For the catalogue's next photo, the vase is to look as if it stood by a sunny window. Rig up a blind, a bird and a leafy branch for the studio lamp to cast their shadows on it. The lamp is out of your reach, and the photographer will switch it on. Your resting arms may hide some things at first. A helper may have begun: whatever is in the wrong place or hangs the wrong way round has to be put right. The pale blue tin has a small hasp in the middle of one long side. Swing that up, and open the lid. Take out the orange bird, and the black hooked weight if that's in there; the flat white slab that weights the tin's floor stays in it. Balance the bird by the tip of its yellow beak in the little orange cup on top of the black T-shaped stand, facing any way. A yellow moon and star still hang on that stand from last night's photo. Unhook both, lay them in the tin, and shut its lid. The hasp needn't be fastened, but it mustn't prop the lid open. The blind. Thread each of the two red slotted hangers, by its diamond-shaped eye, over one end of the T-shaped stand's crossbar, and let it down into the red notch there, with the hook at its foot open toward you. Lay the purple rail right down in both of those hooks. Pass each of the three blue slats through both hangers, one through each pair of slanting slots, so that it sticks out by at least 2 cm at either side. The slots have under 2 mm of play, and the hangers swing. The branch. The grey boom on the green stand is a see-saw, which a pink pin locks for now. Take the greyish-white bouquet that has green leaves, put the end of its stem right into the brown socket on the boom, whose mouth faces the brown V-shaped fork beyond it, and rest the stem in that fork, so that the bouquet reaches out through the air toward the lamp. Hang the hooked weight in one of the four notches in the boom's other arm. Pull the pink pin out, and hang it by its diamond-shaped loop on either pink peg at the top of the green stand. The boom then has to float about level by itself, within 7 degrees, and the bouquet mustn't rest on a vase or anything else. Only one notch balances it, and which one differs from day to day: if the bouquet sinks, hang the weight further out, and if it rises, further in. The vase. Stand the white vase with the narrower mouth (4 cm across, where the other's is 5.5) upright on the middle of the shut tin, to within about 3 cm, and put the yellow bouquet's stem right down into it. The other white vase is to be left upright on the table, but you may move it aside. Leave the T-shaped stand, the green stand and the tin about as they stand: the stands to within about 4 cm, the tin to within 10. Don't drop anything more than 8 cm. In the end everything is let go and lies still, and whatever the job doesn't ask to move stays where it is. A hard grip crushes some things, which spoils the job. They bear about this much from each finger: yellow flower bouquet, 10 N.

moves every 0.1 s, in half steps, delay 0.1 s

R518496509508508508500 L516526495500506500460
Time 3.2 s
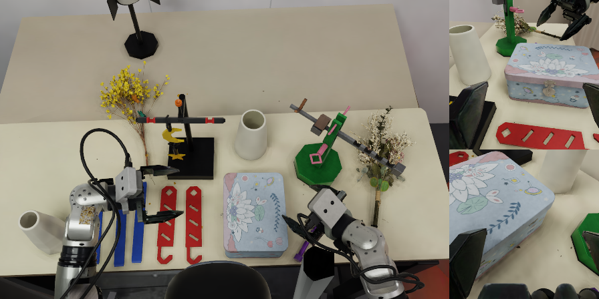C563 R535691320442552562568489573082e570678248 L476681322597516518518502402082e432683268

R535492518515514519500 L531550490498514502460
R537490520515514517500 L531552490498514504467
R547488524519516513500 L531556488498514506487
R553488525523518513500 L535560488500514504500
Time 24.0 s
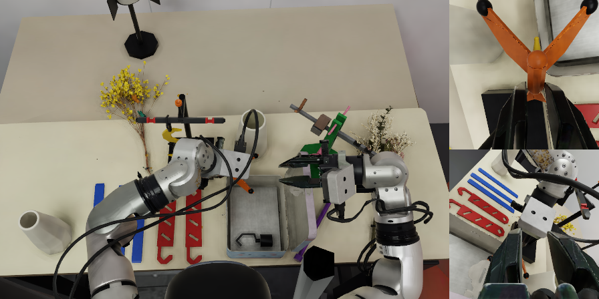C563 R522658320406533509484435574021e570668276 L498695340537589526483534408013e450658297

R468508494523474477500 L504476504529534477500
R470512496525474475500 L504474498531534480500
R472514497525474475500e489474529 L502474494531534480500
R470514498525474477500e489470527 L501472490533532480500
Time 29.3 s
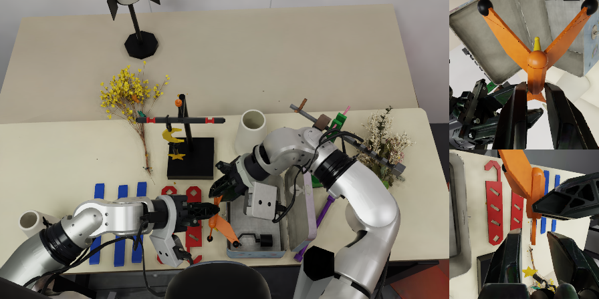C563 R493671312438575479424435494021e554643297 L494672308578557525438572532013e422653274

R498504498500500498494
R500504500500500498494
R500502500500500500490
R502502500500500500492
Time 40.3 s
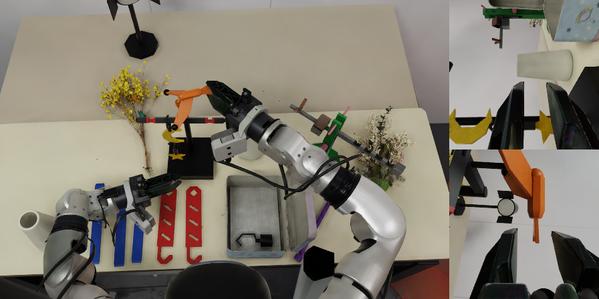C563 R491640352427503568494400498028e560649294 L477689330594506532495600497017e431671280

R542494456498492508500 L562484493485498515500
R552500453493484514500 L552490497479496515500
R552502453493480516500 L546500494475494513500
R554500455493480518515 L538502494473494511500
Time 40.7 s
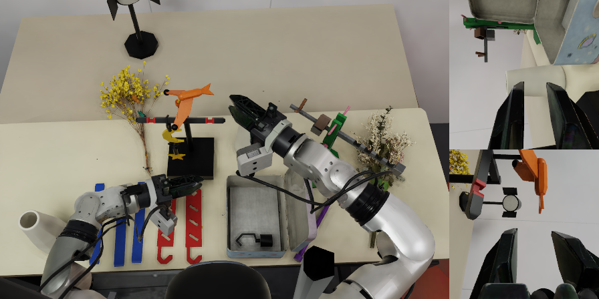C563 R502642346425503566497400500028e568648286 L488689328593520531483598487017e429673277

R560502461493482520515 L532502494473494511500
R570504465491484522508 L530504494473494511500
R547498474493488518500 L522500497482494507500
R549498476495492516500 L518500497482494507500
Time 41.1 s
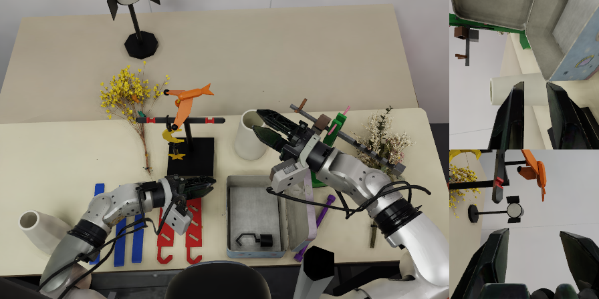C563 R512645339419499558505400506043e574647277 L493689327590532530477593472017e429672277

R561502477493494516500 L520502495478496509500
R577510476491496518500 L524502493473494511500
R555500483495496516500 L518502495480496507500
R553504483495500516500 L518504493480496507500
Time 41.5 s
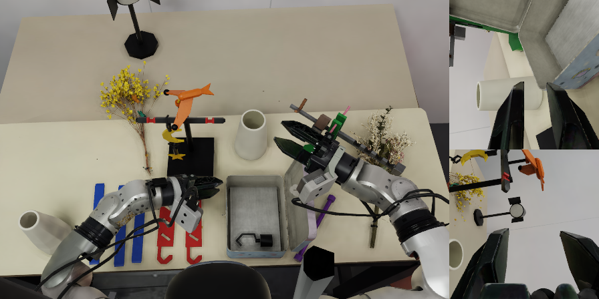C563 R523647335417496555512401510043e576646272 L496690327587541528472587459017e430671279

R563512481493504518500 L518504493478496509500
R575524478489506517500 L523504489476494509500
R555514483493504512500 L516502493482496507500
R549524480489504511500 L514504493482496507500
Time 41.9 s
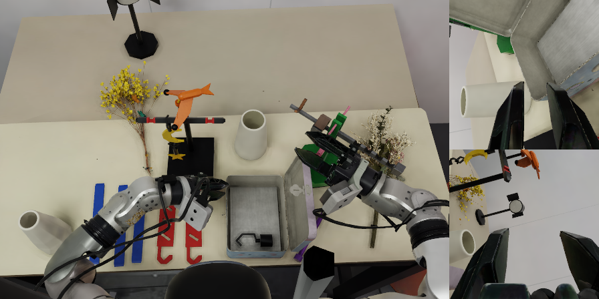C563 R533651331418490556522404515043e577646268 L500691325583549525468579448017e431671281

R551540477485506513500e505512480 L516504491478496509500
R559554473479508513500e507516478 L519504489473494511500
R541526482490506509500 L514502493482496507500
R531528480488506509500 L512504491482494507500
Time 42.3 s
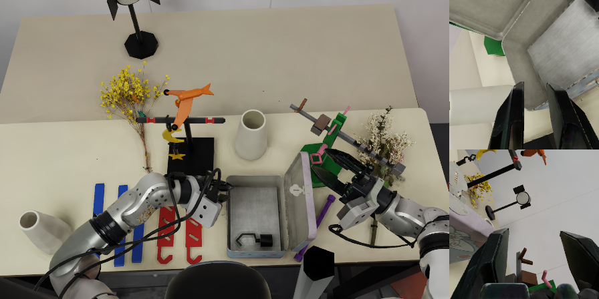C563 R541659327420490560529407524043e578648265 L502692324580557520466570437017e433670283

R529548471479508511500 L515506489478494509500
R532566466473508513500 L517504487473494511500
R521540479484506507500 L510504493482496507500
R517544477484506507500 L508504490482494509500
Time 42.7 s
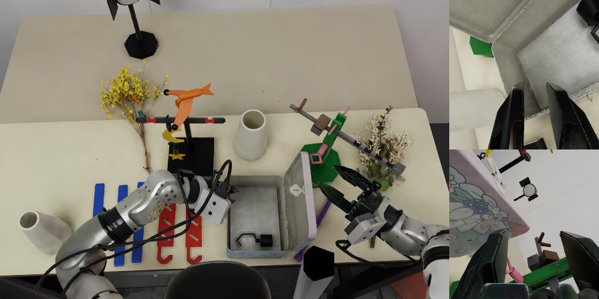C563 R546667322423491563536413533043e578650263 L504693322576564514464559428017e436669286

R516558469476506509500 L513504489477492511500
R516568463471508513500 L515504487475492513500
R514570461471510513500 L513508487473492513500
R514574459471512513500 L511508485473490513500
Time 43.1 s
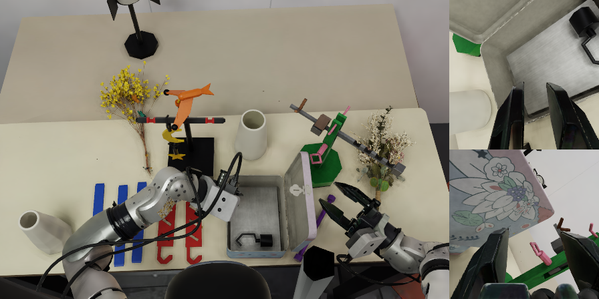C563 R547676317426495567543420542043e579653260 L506694320571570508463546419017e439668289

R512574461471510511500 L511508487475490513500
R509550474482508505500 L504506492484492509500
R509526486488504501500 L509506488479492513500
R506512492494502498500 L511508485473488519500
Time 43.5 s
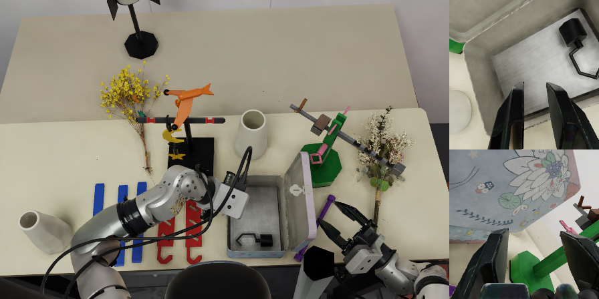C563 R548685312429498570550429549043e578657258 L508695318565576501465532412017e442667292

R506510494 L511510481467482522500
R506508494 L507514478465480524500
R506508496 L505512476465478526500
R504506496 L505510476465478526500
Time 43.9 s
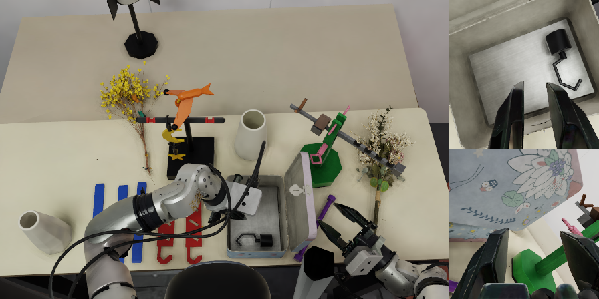C563 R549686311429499570550429549043e578657258 L510697314555583491469510405017e449664295

R504504498 L503510478469478526500
R502502498 L505508482475480523500
L503506486479482519500
L503504488481482517500
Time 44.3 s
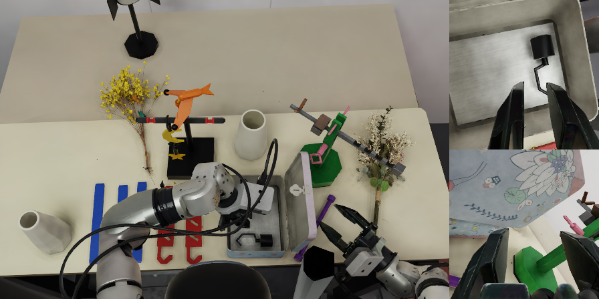C563 R549687311429500571550429550043e578657257 L511698309543588481480489403017e456662298

L505502488483484515500
L505500486483484515500
L504500490487488513500
L502500496494492508500
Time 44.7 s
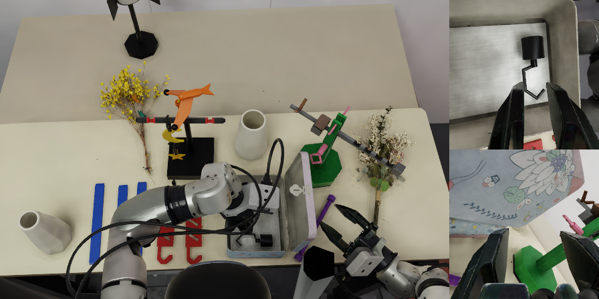C563 R549687311430500571550429550043e579657257 L512699307537590475491477403017e460660299

hold
hold
hold
L504498502
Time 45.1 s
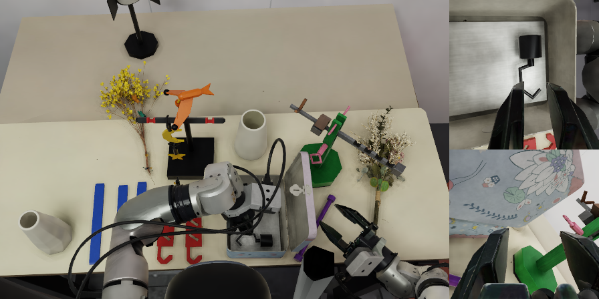C563 R549687311430500571550429550043e579657257 L512699306535590474494475403017e461660299

L502498502
hold
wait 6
L500520500500500506500
L500536500499500512500
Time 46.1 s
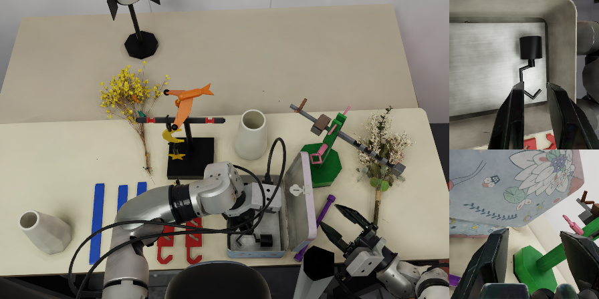C563 R549687311430500571550429550043e579657257 L512699306535590474494475403017e462660299

L498540502499500512500
L496536504501498512500
L496532504501498510500
L496530502501500510500
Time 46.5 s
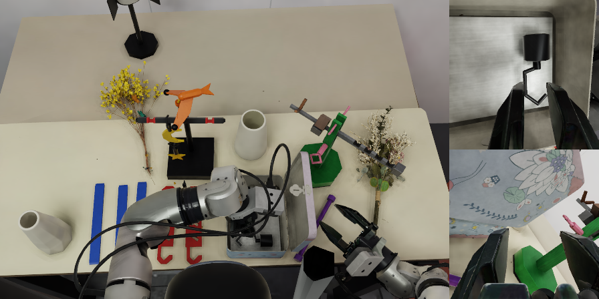C563 R549687311430500571550429550043e579657257 L513704306530592474495475403017e464661299

L494526502500500508500
L496522502500500506500
L496522502
L498522502
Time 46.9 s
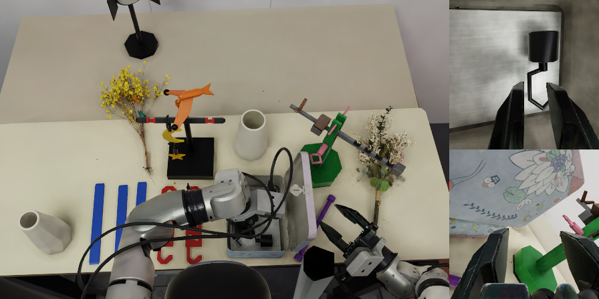C563 R549687311430500571550429550043e579657257 L512708306527593474496474403017e466663299

L498522500
L498514500
L498508500
L498506500
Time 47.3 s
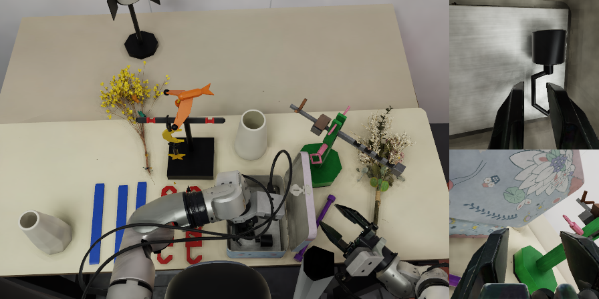C563 R549687311430500571550429550043e579657257 L512710306527593474497474403017e466664298

L498506500
L498506500500500502484
L496506500500500502484
L498504500
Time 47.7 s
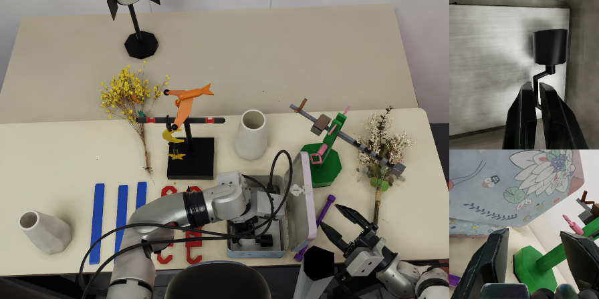C563 R549687311430500571550429550043e579657257 L512710307526593474497474403004e466664298

L498504500
hold
hold
hold
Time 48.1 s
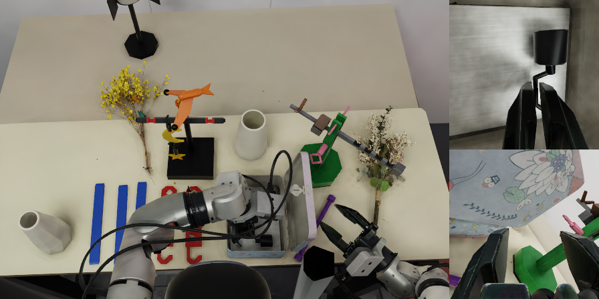C563 R549687311430500571550429550043e579656258 L512711307526593475496475403004e466664298

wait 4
R498484510506492490500 L500472498500500494497
R493468520515484479500 L500442498501500486497
R491456526521478471500 L504416498499502476497
R489456523522476469500 L512402497499504472497
R489460521522478469500 L484422499493494478497
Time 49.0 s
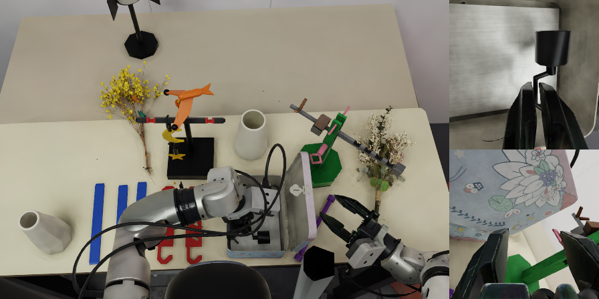C563 R548681314424503564537420547043e579653260 L511703307531592475497475403004e462662299

R491462522521482471500 L456442504489484483497
R495474516515488479500 L458462504491484488497
R495472518517488477500 L456472502489484489497
R493466520519488475500 L446476503486478491497
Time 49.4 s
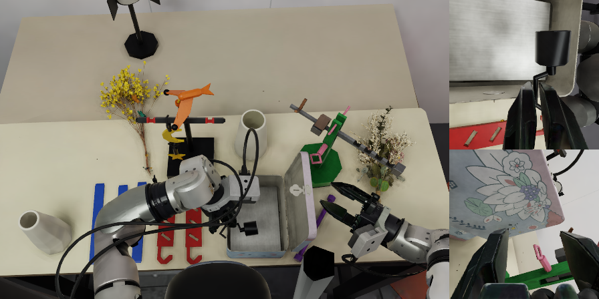C563 R546675318418508557519411540043e578650263 L503696308540588474505469405004e452659298

R495468518517490477500 L450480507490478494497
R493466518519490477500 L452476504490476492497
R491458524523488473500 L444472505489472489497e443480475
R493466518519490479500 L460474506492478492497e455478480
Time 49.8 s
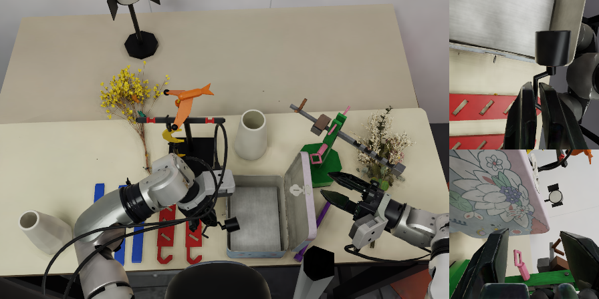C563 R545669321416513552504405531043e578647265 L491695309545585474520462410004e444659295

R489466517519490477500 L466472504493478488497
R481462519521490473500 L458472506493474488497
R467450524528486467500 L437468513495462488497
R459452522528486467500 L443466511493462488497
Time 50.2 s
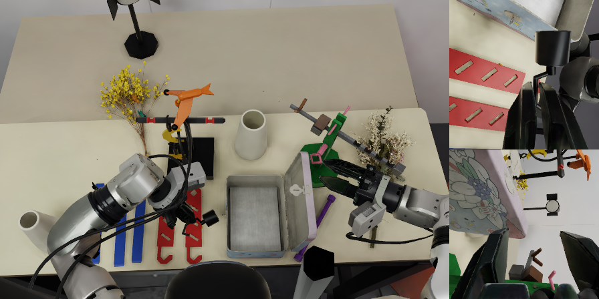C563 R542663324415521548487403519043e577645267 L481693310552583478536455418004e435657290

R443460519524486467500 L445464511495462486497
R435472515518486465500 L445464513497460486497
R425486508510486464500 L467470510501474488497
R420498502504488466500 L492476508504490492497e489478487
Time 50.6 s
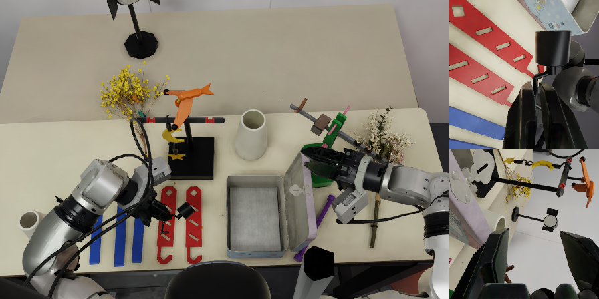C563 R532657327416534543464407504043e576642270 L470691311559580487553450431004e428656283

R440504499501494476500 L504482506504500494497e494476496
R440510495495498478500 L506484502502502494497
R432514493491500476500 L506490502502502494497
R428510490491498480500 L506486504504500494497
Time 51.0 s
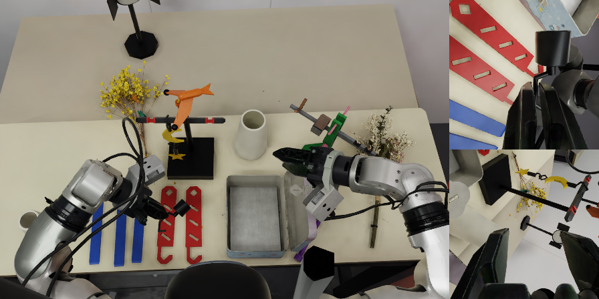C563 R520659326422549539447415503043e575641273 L469690311560579488553449433004e427653282

R430516488485504481500 L504486506504500494497
R431520487481510481500 L502492502
R439514487483510485500 L502496502
R441518485479514485500 Le498482498
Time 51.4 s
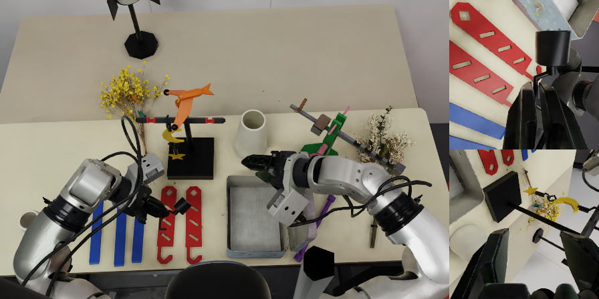C563 R507663324430563534437423512043e572642279 L469688312562578489552449432004e426653282

R439522483473518485500 Le498480498
R453514484481512489500
R457518484479516489500 L500506496
R447522481477520487500
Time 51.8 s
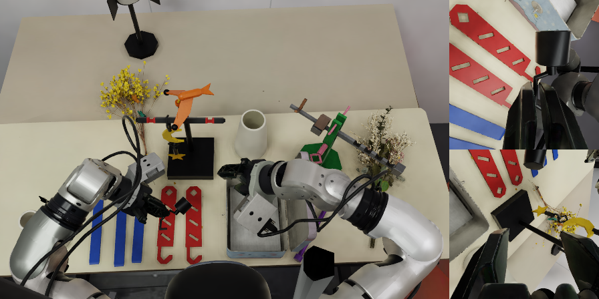C563 R498667320438573529432432528043e567643287 L470688312562577489552449432004e426651281

R453516484483514489500
R464516490487520489500
R464516492489520489500
R457514486489518489500e442504539
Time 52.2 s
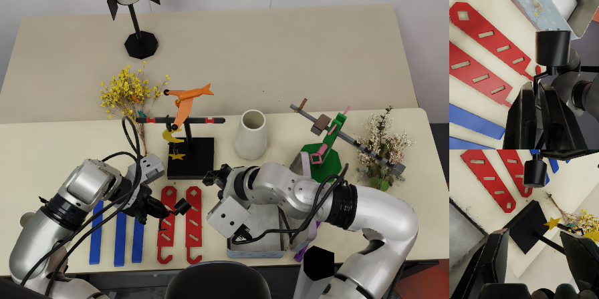C563 R490672316447581525431441543043e559644294 L469688312562578489552449432004e426651281

R474508495494516494500e459504524 Le498484498
R480500499498514496500 Le498482498
R478494503504512496500
R476496501502510496500 L502504498
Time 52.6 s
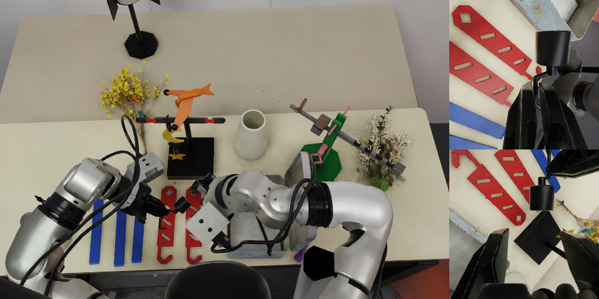C563 R485676314453586522433449554043e552644299 L469688312562578490552449431004e426649281

R480496501502510496500
R482494501502508498500
R480494499502506498500
R480494501502508498500
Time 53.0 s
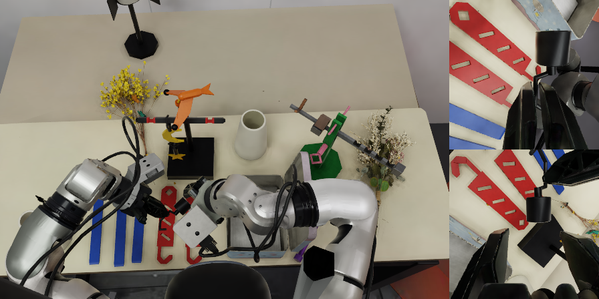C563 R482677312457588522434453558043e546644301 L469688312562578489552449432004e426649281

R480494501504508498500
R486492503504506500500
R490488505506502502500 Le500488498
R492486508506500502500 Le500490498
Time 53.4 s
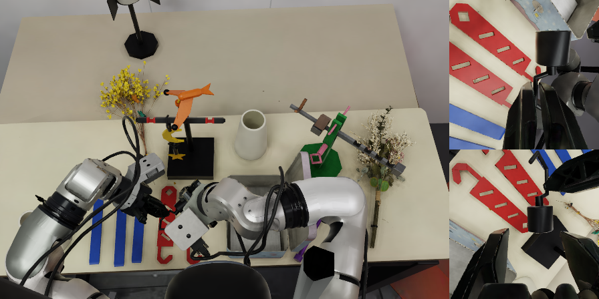C563 R481679311460589523435455562043e542644302 L469688312562578489552449432004e426648281

R492484506506498502500
R490484505506498502500 L500504498
R490484505508498504500
R492488506506500504500
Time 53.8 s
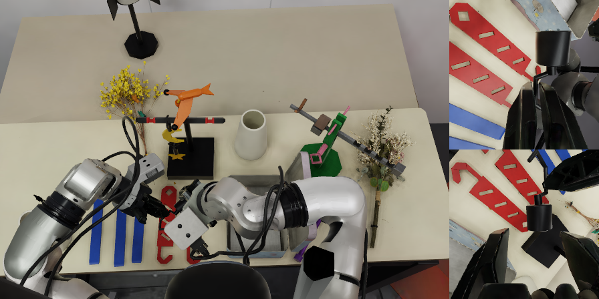C563 R480678312461589523435456562043e542643302 L469688312562578489552449432004e426647281

R494490504
R496492504
R498494502
hold
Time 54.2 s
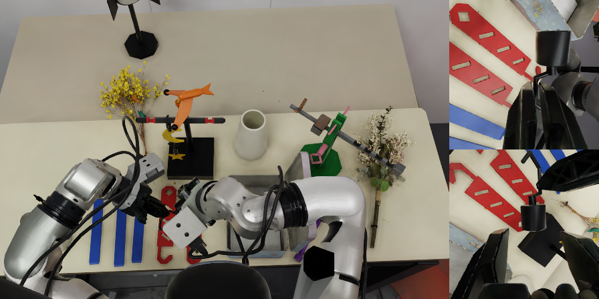C563 R480677312460588524436454561043e542643302 L469688312562578489552449432004e426647281

hold
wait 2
R494516504500498500500
R488528507
R488536507500496498500
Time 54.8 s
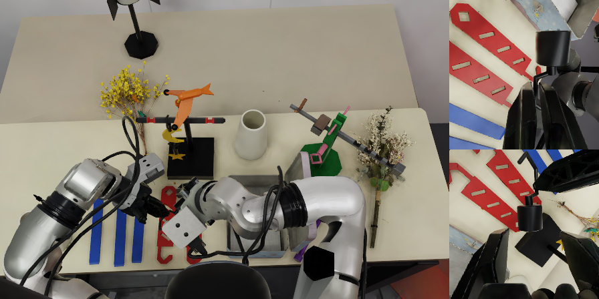C563 R479677313458587525436452560043e542643302 L469688312562578489552449432004e426647281

R492532510
R494528506
R494524504
R496524504
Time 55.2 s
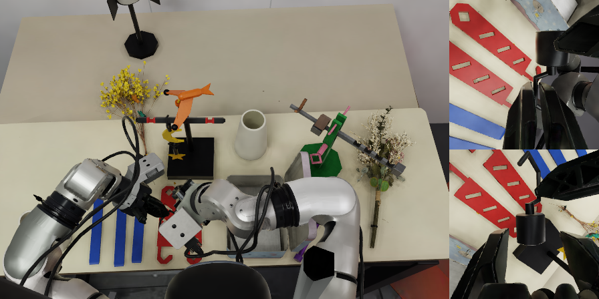C563 R477682314458587525435452558043e540646302 L469688312562578489552449432004e426647281

R496522504
R496522504
R496520504
R500516502
